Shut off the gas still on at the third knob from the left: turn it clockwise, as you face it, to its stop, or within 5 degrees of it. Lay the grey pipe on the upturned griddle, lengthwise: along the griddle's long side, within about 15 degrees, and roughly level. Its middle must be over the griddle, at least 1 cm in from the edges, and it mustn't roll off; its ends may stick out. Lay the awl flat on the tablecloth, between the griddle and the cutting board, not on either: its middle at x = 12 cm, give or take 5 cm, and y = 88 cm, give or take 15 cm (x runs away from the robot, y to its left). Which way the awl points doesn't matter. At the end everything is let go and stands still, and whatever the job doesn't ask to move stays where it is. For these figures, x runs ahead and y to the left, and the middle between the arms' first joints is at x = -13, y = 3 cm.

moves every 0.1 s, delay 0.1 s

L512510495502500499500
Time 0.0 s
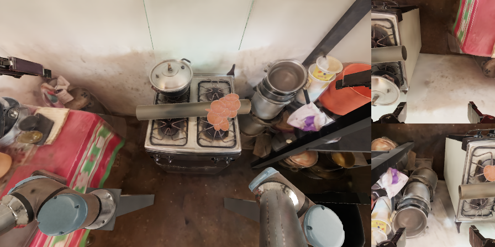C565 R615586319501588548400499502088 L389581328504586550400502505088

L524519490503499499500
L544536481506499497492
L560549474509499496492
L573559469511498495492
L580565466512498495490
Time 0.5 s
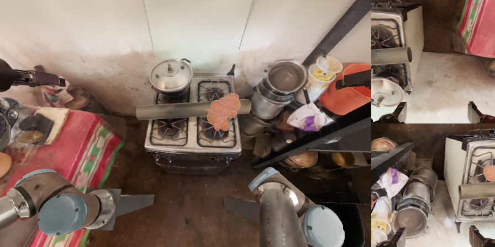C565 R615586319501588548400499502088 L400590323506584555400504505084

L583569464512498495489
L586570464513499494494
L587570465514499494494
L591572464515499493495
L595574462516499493492
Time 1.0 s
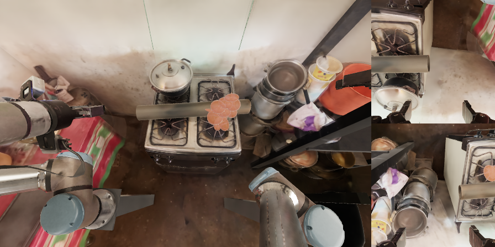C565 R615586319501588548400499502088 L423609313507578563400507502073

L599576460517499493494
L602578457517499492494
L601578456517499492494
L595575457515499493490
L591574458514499493493
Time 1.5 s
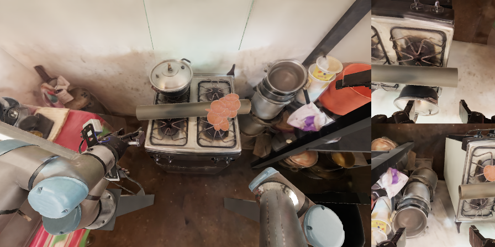C565 R615586319501588548400499502088 L453632301511566574401514502067

L588573460513499494493
L586574462513499494493
L585575465513498494490
L585577467513498494493
L585578470513498494494
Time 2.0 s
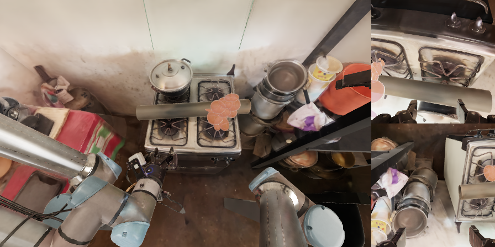C565 R615586319501588548400499502088 L480653290513554583402519503060

L586580472514498494494
L586581474515497494489
L585582476517496494492
L585584479518495493492
L584585481518495493492
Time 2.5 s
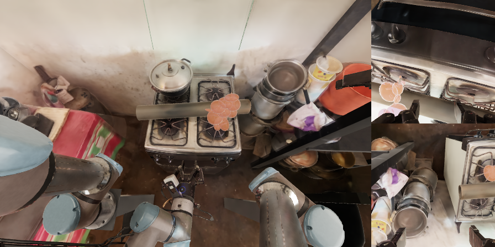C565 R615586319501588548400499502088 L506676281513540591403525503050

L583586484518495493490
L580585487518495493494
L569574490516496494494
L558563493514496495494
L539544495510498496500
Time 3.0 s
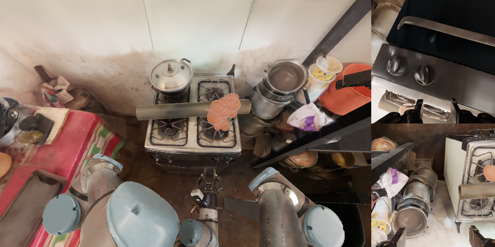C565 R615586319501588548400499502088 L531701277510520597405531503040

L524528497506499498500
L513515499503499499500
L507508500
L503504500
L502502500
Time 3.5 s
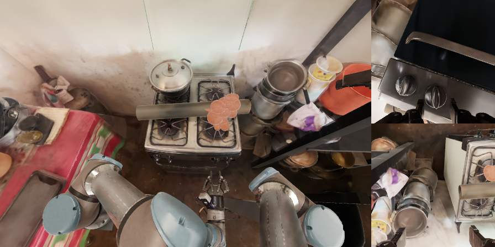C565 R615586319501588548400499502088 L535706276509517598405532503040

hold
hold
hold
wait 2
L499500510500500500494
L500501519500500501494
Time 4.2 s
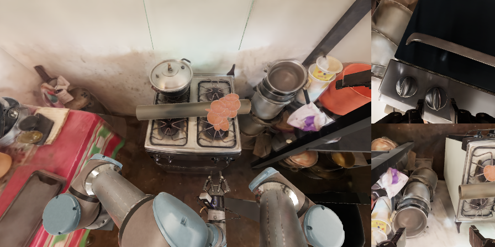C565 R615586319501588548400499502088 L536707276509517598405532503040

L500502526500501502483
L501503531500501502483
L501503529500501502486
L501504527500500501490
L500503519500500502489
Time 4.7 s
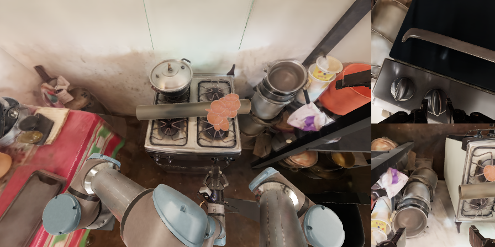C565 R615586319501588548400499502088 L536708284509517598405531504023

L500502512501500503494
L500501507501500509494
L500501503501500514494
L500500501501500523500
L499500501501500531500
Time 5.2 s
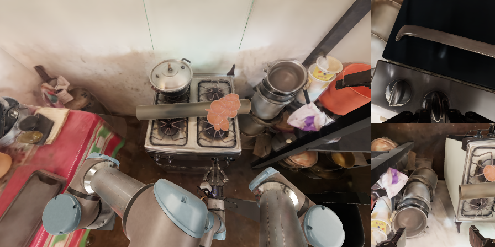C565 R615586319501588548400499502088 L536708287508517598403523504017

L499500500502500538500
L499500500502500542500
L499500500502500544500
L499500500502500545500
L499500500502500546500
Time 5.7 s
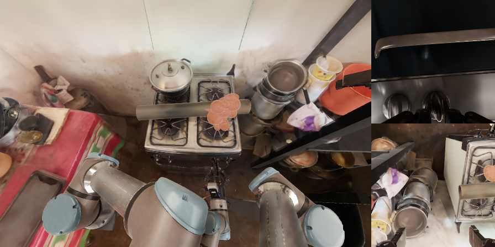C565 R615586319501588548400499502088 L536708287501517599402482504017

L499500500502500546500
L499500500502500545500
L499500500502500545500
L499500500501500538500
L499500500501499532500
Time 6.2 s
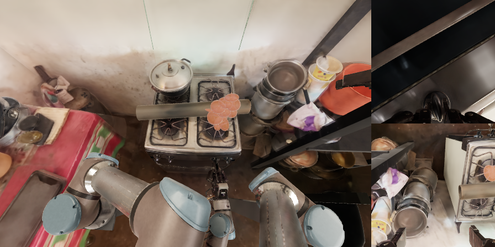C565 R615586319501588548400499502088 L536708287494514599421439503017

L499500500501499521500
L499500500501499513500
L500500500500500507521
L499500500500500504521
L499500500500500502520
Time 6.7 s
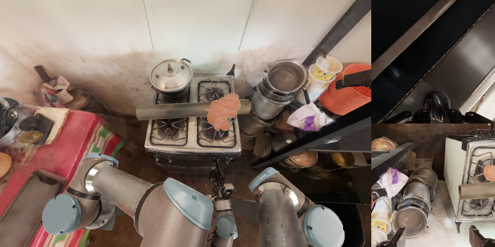C565 R615586319501588548400499502088 L536708287491512599432426503018

L499500500500500501520
L500500500500500500513
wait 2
L501498487
L502496473
L499472469494503502508
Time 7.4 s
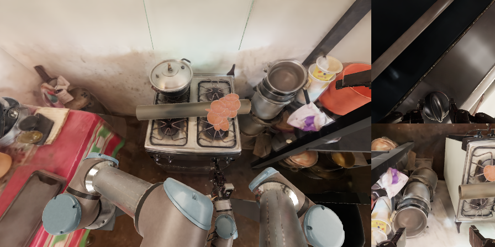C565 R615586319501588548400499502088 L535708286491512599433426502038

L496448470487506504508
L490423484480509506517
L485407497475511507517
L480404517469514509521
L477405533464516510517
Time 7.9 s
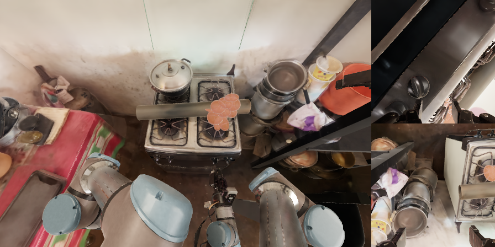C565 R615586319501588548400499502088 L533689280496528596438424520051

L475417552459518511520
L480438546467515509516
L478444557463517509512
L477448569459519510515
L474450580455521511511
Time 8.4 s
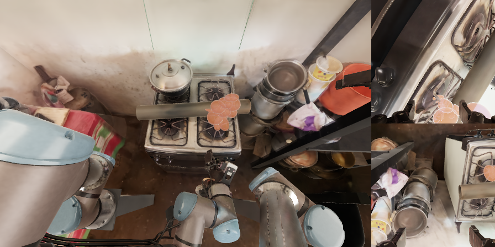C565 R615586319501588548400499502088 L526669295503562578452432556071

L472455589452523512517
L470459595450524512517
L469467600452523510513
L467475603455521509509
L465487603460519508505
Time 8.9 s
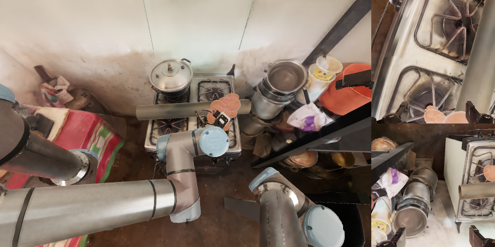C565 R615586319501588548400499502088 L517659322505593537476465591088

L464499602464516508500
L468505588471513506500
L472509573476510505500
L481508550484507503500
L488506531490504501500
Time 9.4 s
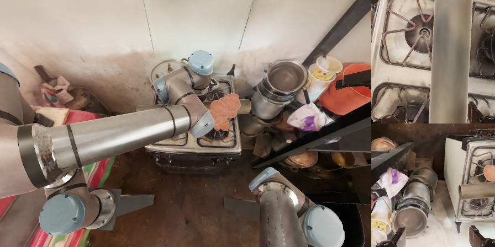C565 R615586319501588548400499502088 L508659348500600504492496600088

L493503517495502501500
L497501508
L499500504
hold
hold
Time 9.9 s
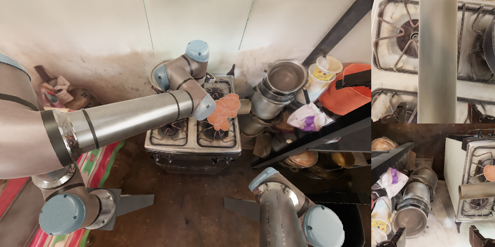C565 R615586319501588548400499502088 L506660353500600500494500600088

hold
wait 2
L500510500
L500520501
L500531501
L499539501
